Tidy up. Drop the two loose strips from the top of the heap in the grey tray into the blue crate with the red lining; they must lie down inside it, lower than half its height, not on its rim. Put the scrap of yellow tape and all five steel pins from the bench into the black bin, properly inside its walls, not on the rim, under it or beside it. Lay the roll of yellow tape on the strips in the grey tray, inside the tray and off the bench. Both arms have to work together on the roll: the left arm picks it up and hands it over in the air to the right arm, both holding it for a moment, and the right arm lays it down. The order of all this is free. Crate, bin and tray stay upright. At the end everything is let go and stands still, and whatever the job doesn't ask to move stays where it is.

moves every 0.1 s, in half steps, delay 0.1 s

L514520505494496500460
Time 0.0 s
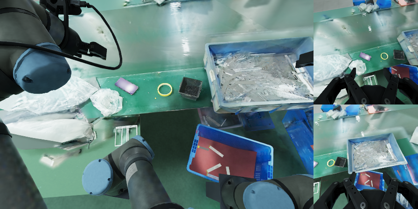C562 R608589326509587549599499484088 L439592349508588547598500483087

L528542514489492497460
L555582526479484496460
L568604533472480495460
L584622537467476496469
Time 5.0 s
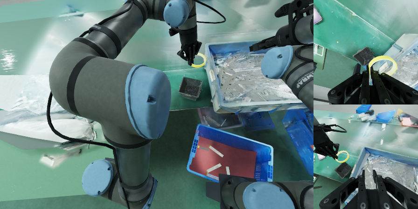C562 R593616376478581555594501535029 L537644382518595475582500557007

R469556587507472501500 L642486538500494500493
R464564577506472503500 L609490528
R463568573506470503500 L579492522500496500493
R468562556504476501500 L537498508
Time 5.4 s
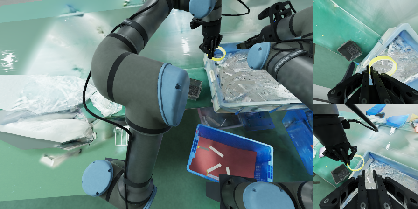C562 R587626391467578553586501551029 L560641389519595475580500559007

R474552541504482501500 L517500503
R486526520503492500500
R493512510
hold
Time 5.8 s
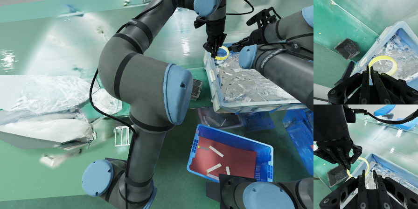C562 R583634397462577551580500560029 L563641389518595475580500560007

hold
hold
R489508511
R479520521
R476528527
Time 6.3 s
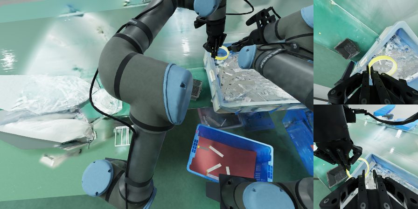C562 R582635398462577551580500560029 L563641389518595475580500560007

R481530526
R485528521
R485528519
R492518511499500501472
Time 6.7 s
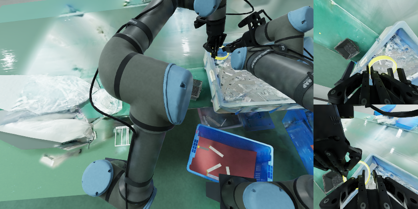C562 R578640403462577552580500560029 L563641389518595475580500560007

R497508506499500501472
R500500500500500500475
R499502499500500500491
R499502499500500500492
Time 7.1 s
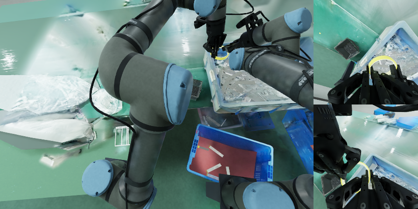C562 R578641404462577551580500560009 L563641389518595475580500560007

R499500499499500501492
hold
hold
hold
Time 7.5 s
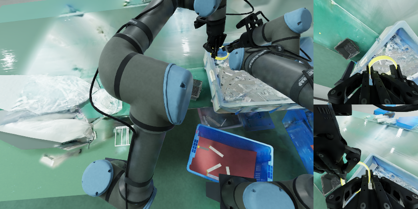C562 R578642404462577551580500560009 L563641389518595475580500560007

hold
L500500503500500500520
L500500503500500500520
L496478507500500500520
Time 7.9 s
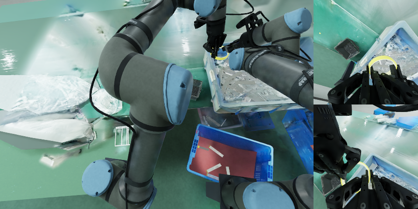C562 R578642404462577551580500560009 L563641389518595475580500560012

L489458511500500500509
L472448517
L455458518501500501500
R526504508 L420494514504500504491
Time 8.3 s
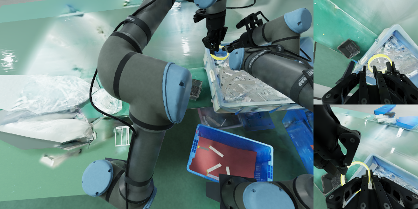C562 R577642404461577551580501560009 L560635391519595475580500560026

R553508515 L394518508509500506491
R602514527 L370544504510498507492
R628518532 L366546506510498507500
R648534538 L363548506509498508500
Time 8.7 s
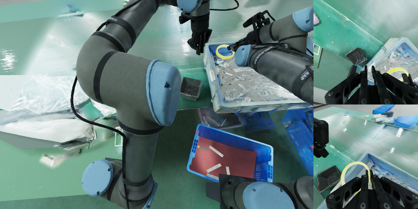C562 R589643407461577551580501560009 L542638393515597480580500561018

R645546538 L363550506509498508500
R609578528 L363550506510498507500
R574596519 L363552506510498507500
R530610507 L364558505510498507500
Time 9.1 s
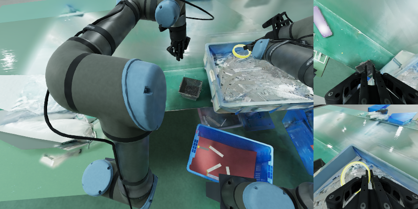C562 R611652413461577551580501560009 L517648394511598486579500562018

R514604503 L369562506509498508500
R501580499 L373572507509498508500
R501556499 L377578509509498508500
R501524499500500500520 L386588506510498507500
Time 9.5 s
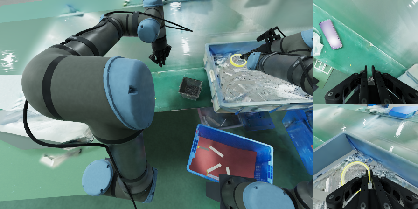C562 R614669413461577551580501560009 L494659395506599491578500563018

R501512499500500500520 L388594506510498507500
R500502500500500500520 L400598506509498506500
R500502500500500500508 L405600505507498507500
L432582504506498506500
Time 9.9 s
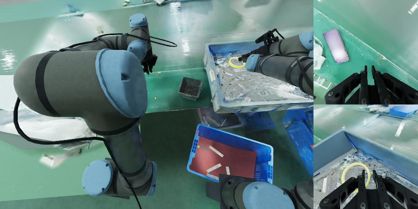C562 R614671413461577551580501560029 L475676396502600498577500564018

L449562503
L476530502
L487514499
hold
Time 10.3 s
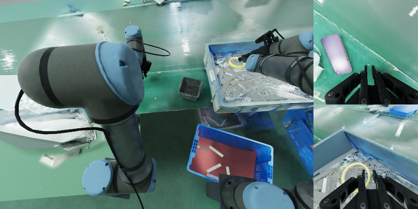C562 R614671413461577551580501560029 L467686397501600500577500564018

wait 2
R504478493 L497514500500502500500
R508456489 L497528500500504500500
R512422476 L497534503
R512406470 L499528501
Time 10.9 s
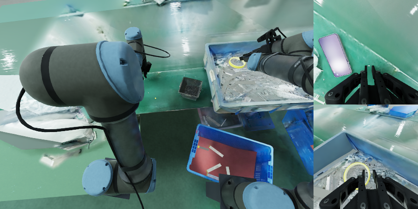C562 R615667412461577551580501560029 L467688397501600500578500563018

R506426450494482486500 L499518501
R498462436486464472500 L499514499
R486498414478442456500 L499510499
R479510401477436452500 L499508499
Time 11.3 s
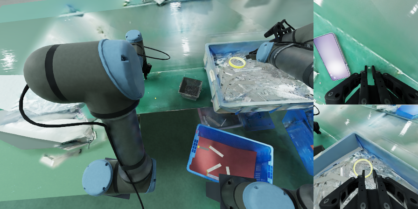C562 R616657402463584541571497570029 L467691397501600500578500563018

R475518391477432449500 L500506500
R476520390475432451500
R477518394475434451500
R480518397475436454500
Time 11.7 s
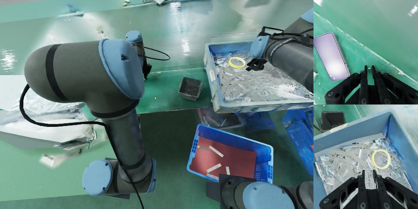C562 R612661383480597514534493594029 L467692397501600500578500563018

R485512421483452463500
R489508442487466473500
R495500473496484487500
R497498489497492494500
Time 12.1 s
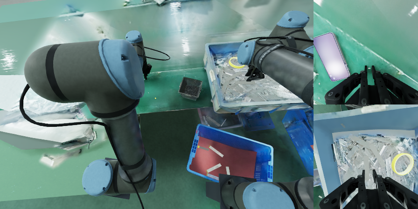C562 R609663370499600500505500600029 L467692397501600500578500563018

hold
hold
hold
hold
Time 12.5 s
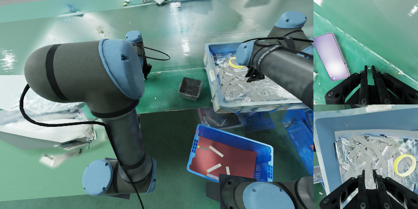C562 R609663369500600499503501600029 L467692397501600500578500563018

R500510500507504493500 L500500500
R501522499513506484500 L500498500
R500534497513506484500
R501536499507504490500
R501530499 L500498500500500500482
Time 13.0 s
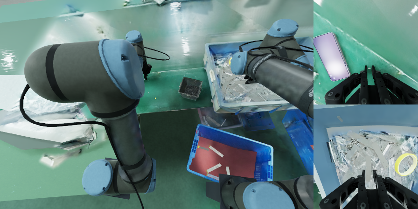C562 R609667369508600505506494600029 L467692397501600500578500563018

R501524499 L500498500500502500482
R500514500 L500500500500502500483
R500512500 L500500500500500500495
R500508500 L499500501500500500495
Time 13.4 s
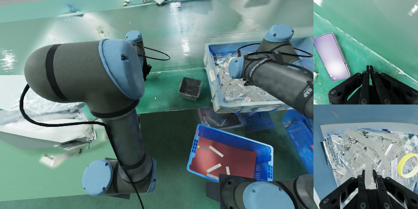C562 R609671369509599506507493600029 L467692396500600500578500562006

R500506497 L499500501500500500495
R500504497
R500504497 L500500500
R500504497
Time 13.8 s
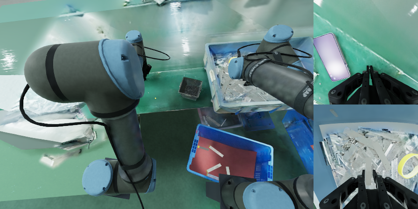C562 R609671369509599506507493600029 L466692397500600500578500562006

R500504497
R500504497
R500504497
R500502497
R500500497
R500500497500500500471
R500502497500500500471
R500502497500500500474
R500500497499500499482
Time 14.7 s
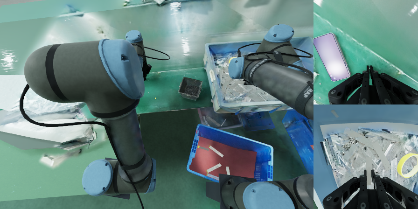C562 R609670369509599506507493600018 L466692397500600500578500562006

R500502500500500500482
R500500497499500499482
R499474499 L506478497500506500495
R500446500 L510456496500510500495
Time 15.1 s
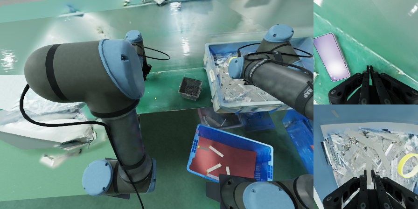C562 R609670369509599506506494600018 L466692397500600500578500562006

R500400500500498503490 L534416488501524501495
R501378499500494503490 L554396482501532501495
R505386469499490504490 L592406469501540501495
R508412441497488503490 L613432459500540500495
